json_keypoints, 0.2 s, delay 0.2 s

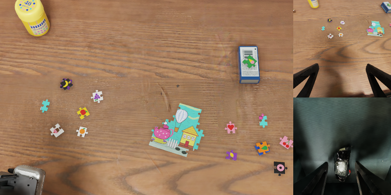R 335 -443 23, 9 2 -100, 3 -100 -2, 52. L 136 217 119, 70 -17 -69, -19 -98 4, 91. Camera 5 1 850, 39 7 -92, 6 -100 -5
{"right": {"points": [324.5, -445.5, 142.8, 334.1, -407.3, 23.8, 335.9, -479.4, 22.7]}, "left": {"points": [51.6, 236.4, 202.6, 125.4, 162.3, 121.9, 146.3, 270.8, 117.1]}}

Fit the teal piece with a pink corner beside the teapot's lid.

{"right": {"points": [325.8, -446.5, 211.3, 335.7, -408.4, 92.1, 337.6, -481.6, 91.4]}, "left": {"points": [51.7, 236.4, 202.7, 125.5, 162.3, 122.0, 146.4, 270.8, 117.3]}}
